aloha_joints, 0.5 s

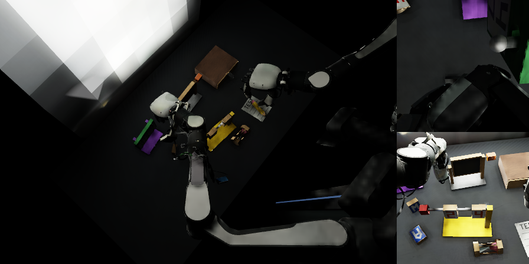R joints -27 -47 24 -99 -46 51, 340 -108 126, -2 70 -72, 100 3 0, 33, tips -48 -101 66, -48 -43 71, -30 -74 2, -42 -74 -12, -52 -71 -29. L joints 36 -77 81 85 38 -38, 545 108 59, 2 -26 -96, 100 7 0, 17, tips 12 -90 76, 12 -47 77, 18 -73 14, 36 -72 6, 55 -70 -2. Camera 239 317 1011, 19 -21 -96, -76 -65 0
[0.626, -1.350, 1.416, 1.479, 0.665, -0.661, 0.17, 0.012, -0.090, 0.076, 0.012, -0.047, 0.077, 0.018, -0.073, 0.014, 0.036, -0.072, 0.006, 0.055, -0.070, -0.002, -0.478, -0.823, 0.426, -1.727, -0.796, 0.894, 0.34, -0.048, -0.101, 0.066, -0.048, -0.043, 0.071, -0.030, -0.074, 0.002, -0.042, -0.074, -0.012, -0.052, -0.071, -0.029]

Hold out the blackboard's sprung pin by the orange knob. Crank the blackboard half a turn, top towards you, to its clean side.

[0.626, -1.350, 1.416, 1.479, 0.665, -0.661, 0.00, 0.012, -0.090, 0.076, 0.012, -0.047, 0.077, 0.018, -0.073, 0.014, 0.036, -0.072, 0.006, 0.055, -0.070, -0.002, -0.563, -0.773, 0.351, -1.826, -0.832, 0.998, 0.42, -0.048, -0.101, 0.066, -0.048, -0.043, 0.071, -0.030, -0.074, 0.002, -0.042, -0.074, -0.012, -0.052, -0.071, -0.029]
